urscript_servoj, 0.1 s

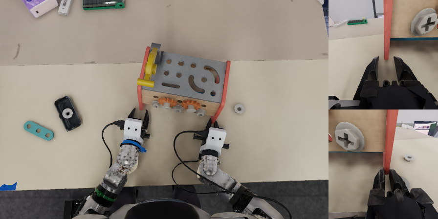R joints -3 -46 42 -22 43 -3 -59, 282 -171 22, 93 -19 -32, -20 -98 1, 10. L joints -5 15 -29 -18 -17 24 24, 316 58 26, 94 -18 -30, -19 -98 -1, 34. Camera 103 -6 847, 26 -1 -97, -2 -100 1
servoj([-0.0561, -0.8084, 0.7392, -0.3858, 0.7483, -0.0474, -1.0218]) # right
rq_move(222) # right
servoj([-0.0933, 0.2599, -0.4975, -0.3149, -0.3035, 0.4257, 0.4173]) # left
rq_move(148) # left

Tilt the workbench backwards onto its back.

rq_move(255) # right
servoj([-0.1343, 0.2477, -0.4827, -0.2624, -0.3152, 0.4124, 0.3964]) # left
rq_move(150) # left
